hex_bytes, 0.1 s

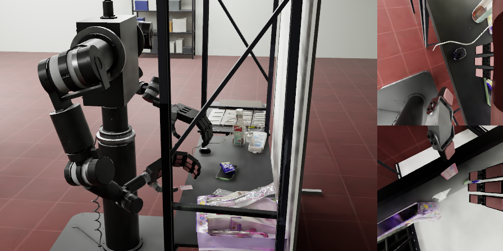R -30 917 1726, 46 69 56, 84 -53 -4, 84, tips -29 90 162, 1 177 200, -5 201 176, -3 221 147. L -14 825 2060, 2 51 -86, -84 -45 -29, 100, tips -29 -95 161, 21 -201 201, 14 -224 176, 12 -242 144. Camera 925, 0 34 94, 100 0 0

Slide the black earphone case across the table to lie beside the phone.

8097FD7FE8078058064898008008008008008008008008008008008006FA8927447998007891DB7F080A8098447DF8138437DC8148427DB811
